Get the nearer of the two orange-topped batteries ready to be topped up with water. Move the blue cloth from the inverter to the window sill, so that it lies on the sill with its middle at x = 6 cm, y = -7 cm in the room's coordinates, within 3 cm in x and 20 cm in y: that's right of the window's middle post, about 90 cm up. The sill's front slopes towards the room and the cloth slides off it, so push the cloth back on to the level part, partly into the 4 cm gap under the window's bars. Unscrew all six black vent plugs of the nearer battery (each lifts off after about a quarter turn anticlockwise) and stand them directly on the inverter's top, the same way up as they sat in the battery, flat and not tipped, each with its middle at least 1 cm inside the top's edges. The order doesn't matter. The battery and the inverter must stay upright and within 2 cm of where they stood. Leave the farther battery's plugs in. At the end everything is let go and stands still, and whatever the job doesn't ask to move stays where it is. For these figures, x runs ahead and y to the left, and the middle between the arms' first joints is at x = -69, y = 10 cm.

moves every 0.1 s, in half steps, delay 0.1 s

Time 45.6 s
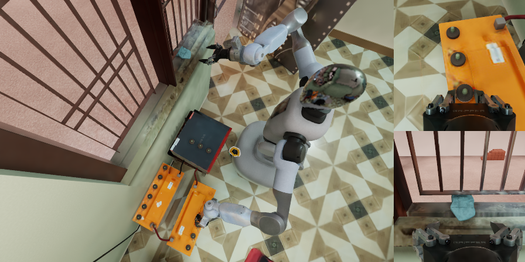C573 R512721433421546540545500589095e636698465 L504866190475586456415501552035e597750211

L498500504501462503500
L498494504501478503500
L498488504502494501500
L498482504
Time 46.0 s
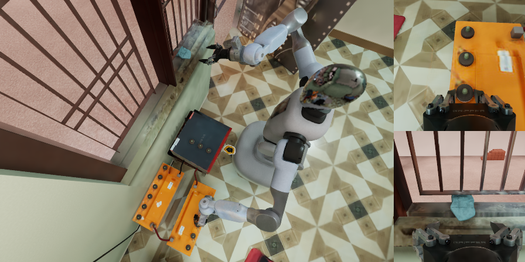C573 R512721433421546540545500589095e636698465 L504865190482586453407500537035e596755213

L498478504
L498486504
L496492500
L497496501
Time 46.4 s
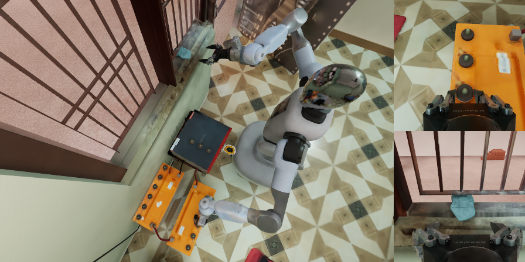C573 R512721433421546540545500589095e636698465 L504863191482587453407500537035e596754213

L497496501
L497496501
L497496503
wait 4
L497490516500504500490
L496478531500508500490
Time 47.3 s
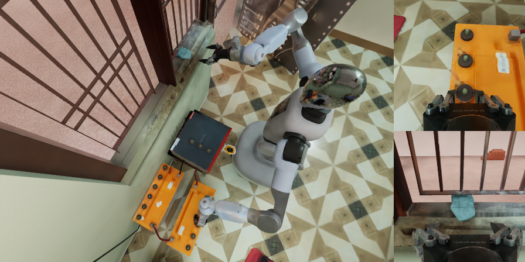C573 R512721433421546540545500589095e636698465 L504862192481587453407500538035e596752212

L491458561500516500504
L488444584500522500500
L484434604502528501500
L487430607502528501500
